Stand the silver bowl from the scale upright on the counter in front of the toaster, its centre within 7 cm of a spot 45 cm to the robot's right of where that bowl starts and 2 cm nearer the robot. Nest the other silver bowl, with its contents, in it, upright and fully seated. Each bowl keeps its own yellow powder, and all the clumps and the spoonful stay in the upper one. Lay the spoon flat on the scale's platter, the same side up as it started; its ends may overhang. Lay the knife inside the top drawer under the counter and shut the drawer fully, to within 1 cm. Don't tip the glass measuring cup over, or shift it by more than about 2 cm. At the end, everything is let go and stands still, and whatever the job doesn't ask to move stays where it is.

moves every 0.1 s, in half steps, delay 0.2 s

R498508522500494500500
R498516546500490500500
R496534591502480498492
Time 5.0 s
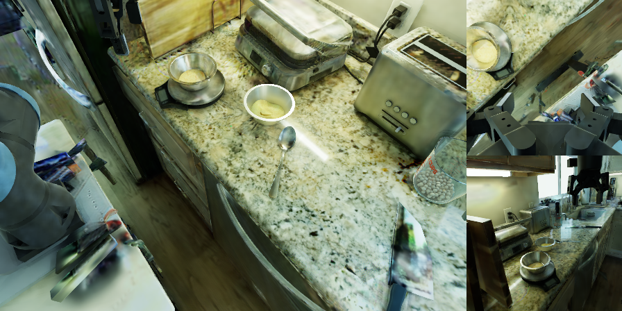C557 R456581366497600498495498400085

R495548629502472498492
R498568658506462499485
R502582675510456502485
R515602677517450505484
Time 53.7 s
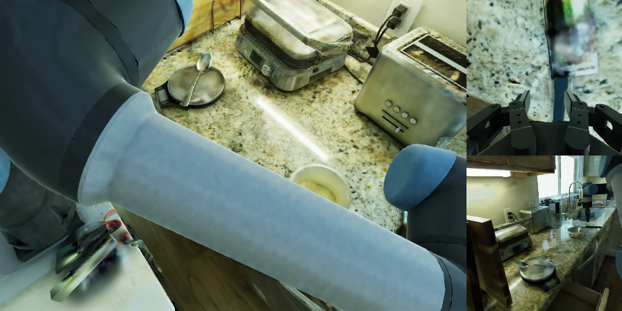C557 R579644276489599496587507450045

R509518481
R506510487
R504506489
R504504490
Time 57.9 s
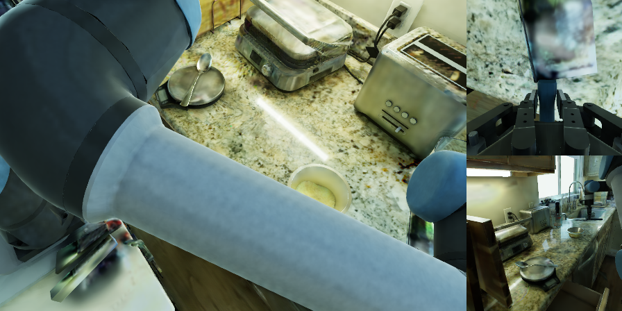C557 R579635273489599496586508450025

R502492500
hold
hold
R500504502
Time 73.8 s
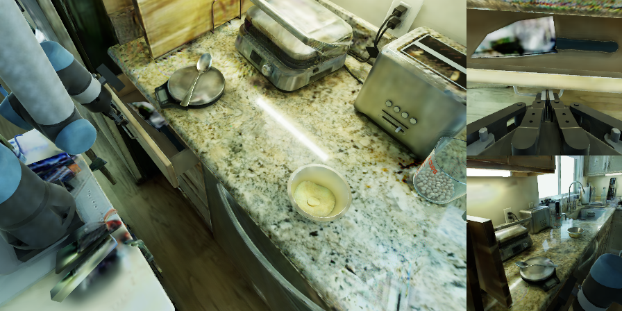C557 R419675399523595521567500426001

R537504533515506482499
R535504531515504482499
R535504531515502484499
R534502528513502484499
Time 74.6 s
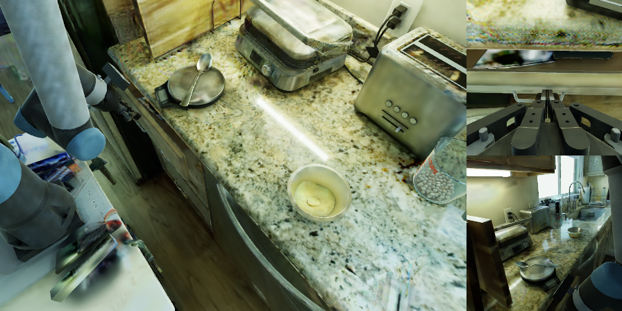C557 R427675406536588530564500423001

R521502518508500489499
R519502518508500491499
R518502515508500491499
R516502515508500491499
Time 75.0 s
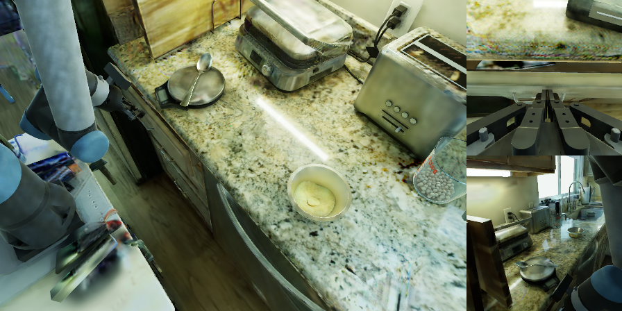C557 R429676408539586533564500423001

R516502513505500493499
R514502513505500493499
R514502513505500493499
R512502510505500495499
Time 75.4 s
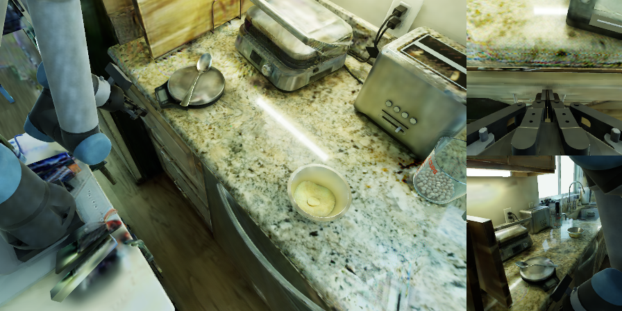C557 R430676409542584535564500423001

R510502510505500495499
R511500508
R509500508
R507500507
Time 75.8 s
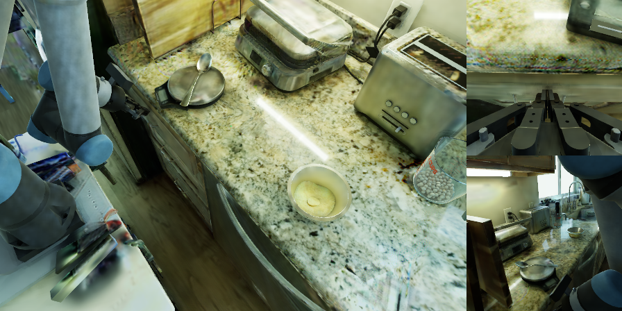C557 R431676410543582536564500424001

R507500507503500496499
R509502508
R509502508503500494499
R509502508503500494499
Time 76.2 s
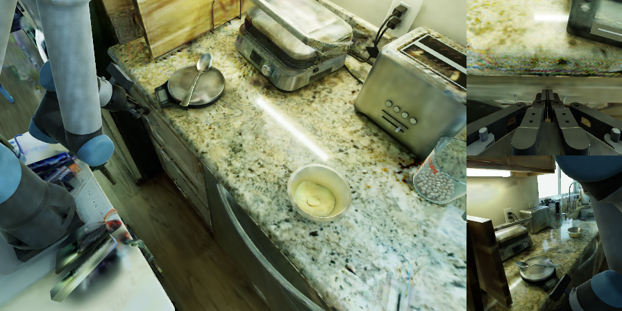C557 R432676411544582537565500424001

R509502508
R509502508503502496499
R509502508503502496499
R507502507
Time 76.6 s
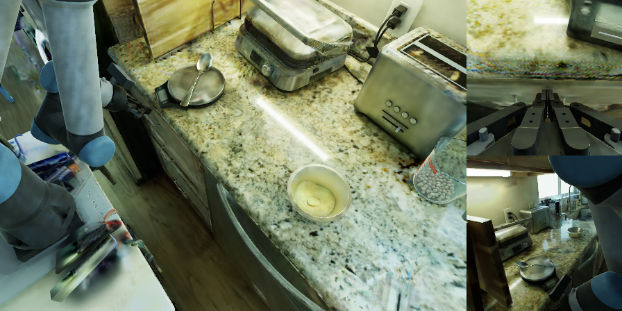C557 R433676412545581538564500424001

R505502505
R503502505
hold
hold
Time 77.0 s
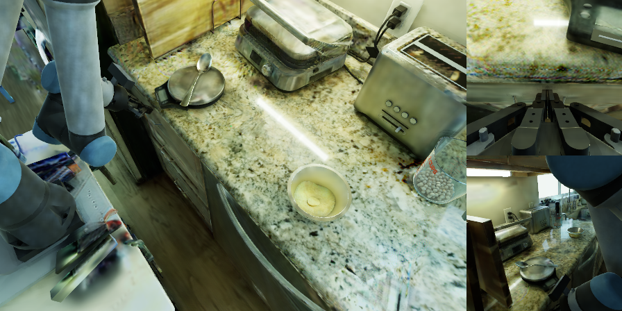C557 R434676412546580538564500423001

hold
hold
hold
hold
hold
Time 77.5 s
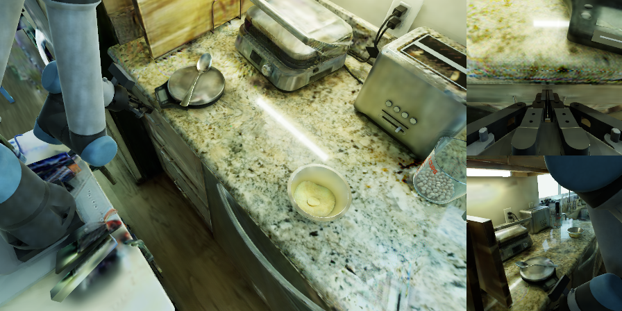C557 R434676412547580538564500423001

hold
R513492508497498504514
R525486519495498507508
R536468527487500516527
R543450532482500523527
R500500500500500500517
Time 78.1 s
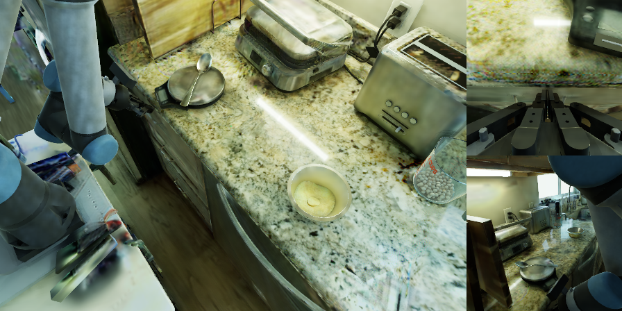C557 R435676413544582537565500424011

R500500500500500500518
R493510495502500498507
R493510495
R495508495
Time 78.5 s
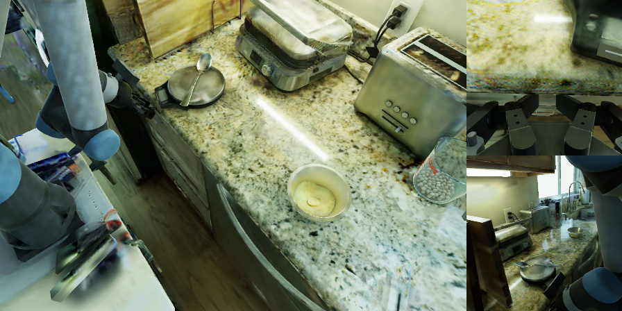C557 R435676414544582537565500424028

R497506495
R497502495
R499502496
R499500496
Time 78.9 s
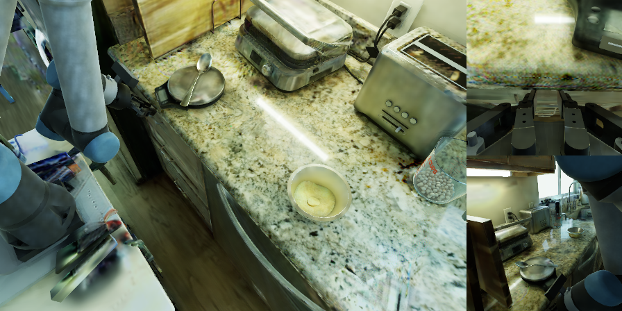C557 R434677414544582537565500424028

R499500496
R485492483497502504506
R473484471493502507506
R461466459487504514517
R452450451484504520517
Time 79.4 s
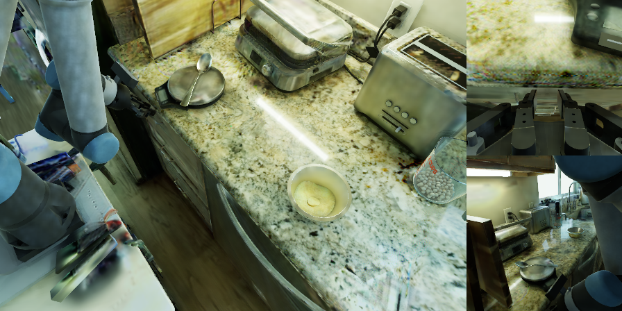C557 R433677412543582536564500423028

R452424451479504527528
R453404455474502532527
R460402464474502532527
R467406470476502530525
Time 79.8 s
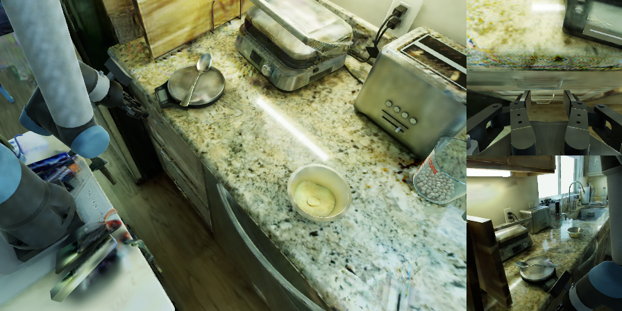C557 R428669406535590528563500422051

R477430480482500523513
R486452487489500514509
R493470495495500507500
R498482500
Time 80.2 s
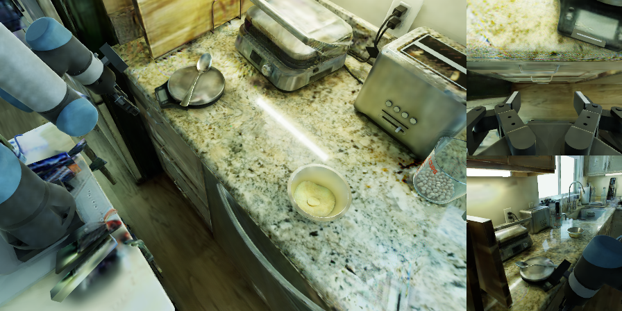C557 R424660403526595520563499422070

R502488502
R503492505
R503494505
R503496505
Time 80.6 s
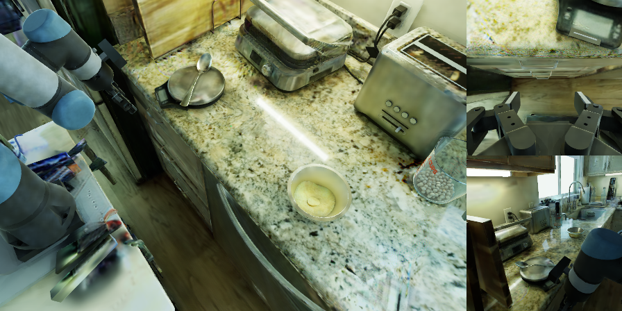C557 R424659403524595519563499422070

hold
hold
hold
hold
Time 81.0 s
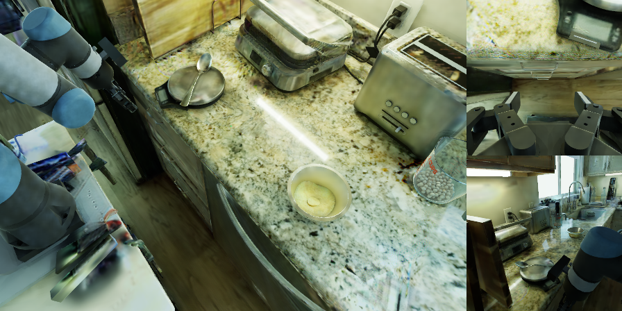C557 R424658403524595519563500422070

hold
hold
hold
hold
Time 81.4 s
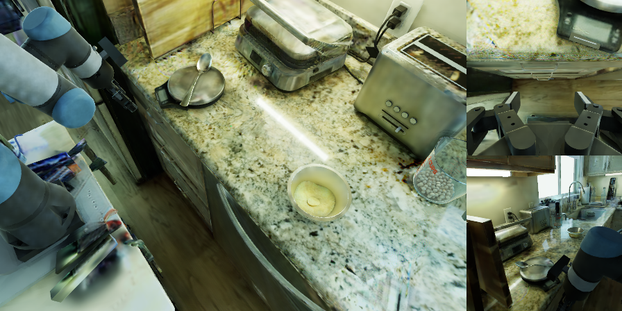C557 R424658403525595519563500422070

hold
hold
hold
hold
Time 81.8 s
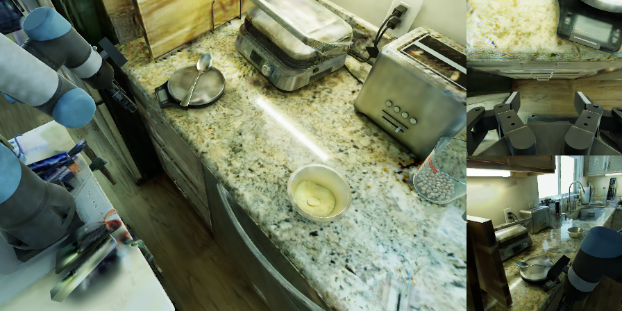C557 R424658403525595519563500422070

hold
hold
hold
hold
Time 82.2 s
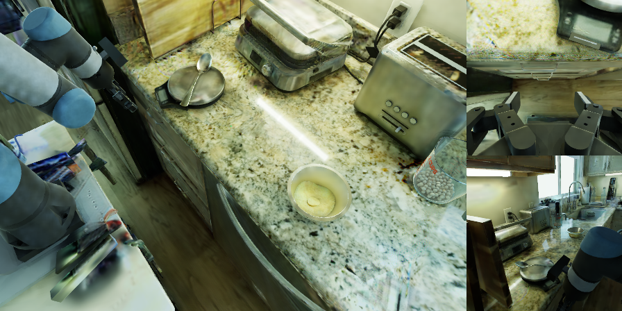C557 R424658403525595519563500422070

done
